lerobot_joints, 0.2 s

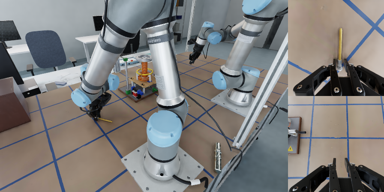R joints 60 -103 133 -135 -82 -30, 440 -426 157, 26 1 -97, 3 -100 0, 29. L joints -63 -103 -131 -33 91 171, 452 462 16, 4 4 -100, -58 81 1, 28. Camera -235 641 579, 66 -52 -54, -63 -78 -1
{"right_j1.pos": 60.2, "right_j2.pos": -102.5, "right_j3.pos": 132.9, "right_j4.pos": -134.8, "right_j5.pos": -81.6, "right_j6.pos": -29.9, "right_grip.pos": 33, "left_j1.pos": -62.5, "left_j2.pos": -102.6, "left_j3.pos": -130.8, "left_j4.pos": -32.6, "left_j5.pos": 90.8, "left_j6.pos": 171.4, "left_grip.pos": 32}

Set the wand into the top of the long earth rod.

{"right_j1.pos": 60.2, "right_j2.pos": -102.5, "right_j3.pos": 132.9, "right_j4.pos": -134.8, "right_j5.pos": -81.6, "right_j6.pos": -29.9, "right_grip.pos": 32, "left_j1.pos": -62.5, "left_j2.pos": -102.6, "left_j3.pos": -131.0, "left_j4.pos": -32.4, "left_j5.pos": 90.7, "left_j6.pos": 171.4, "left_grip.pos": 29}
